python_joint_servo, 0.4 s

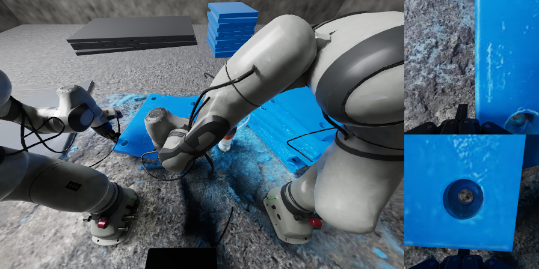R joints 54 21 18 -126 -8 146 85, 170 150 86, -2 1 -100, -16 -99 -1, 0. L joints -14 -12 39 -167 23 157 14, 314 498 85, 0 1 -100, -21 -98 -1, 0. Camera -106 2 721, 59 0 -81, 0 -100 0
right.servo_j([0.934, 0.367, 0.307, -2.192, -0.132, 2.550, 1.475])
right.gripper.move(0.000)
left.servo_j([-0.244, -0.211, 0.674, -2.923, 0.402, 2.735, 0.249])
left.gripper.move(0.000)

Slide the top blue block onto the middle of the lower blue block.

right.servo_j([0.987, 0.420, 0.290, -2.102, -0.157, 2.505, 1.542])
left.servo_j([-0.240, -0.188, 0.700, -2.901, 0.378, 2.739, 0.270])
